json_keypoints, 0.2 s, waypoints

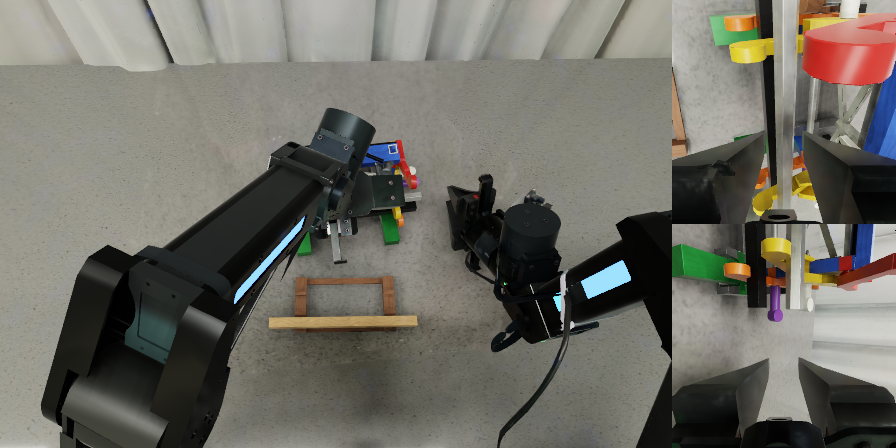R 443 -173 97, 84 23 -48, 49 2 87, 26. L 438 9 120, 31 -14 -94, 95 3 31, 27. Camera 148 36 761, 37 -4 -93, -9 -100 0
{"right": {"points": [341.5, -201.2, 155.1, 431.7, -173.6, 77.5, 454.1, -172.7, 117.2]}, "left": {"points": [399.8, 25.4, 232.3, 459.7, 9.9, 126.8, 415.3, 8.4, 112.2]}}

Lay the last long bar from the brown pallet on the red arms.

{"right": {"points": [341.5, -201.2, 155.1, 431.6, -173.6, 77.2, 454.2, -172.6, 117.6]}, "left": {"points": [388.4, 30.9, 250.5, 447.6, 14.2, 144.7, 402.3, 12.8, 130.3]}}
